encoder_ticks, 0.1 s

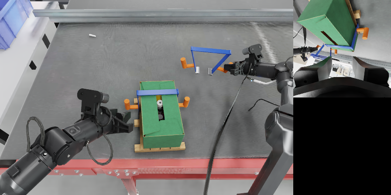R joints -32 129 -113 61 60 -72, 558 -439 129, 72 44 -53, -39 90 21, 22. L joints -41 74 -65 4 31 -24, 293 42 245, 62 -53 -58, 46 84 -28, 42. Camera 0 -9 746, 57 -5 -82, -10 -99 -1
1688,3511,761,2738,2732,1230,22,1576,2889,1312,2090,2402,1776,42

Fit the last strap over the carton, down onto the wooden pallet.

1698,3375,874,2749,2743,1231,0,1576,2889,1312,2090,2402,1776,44
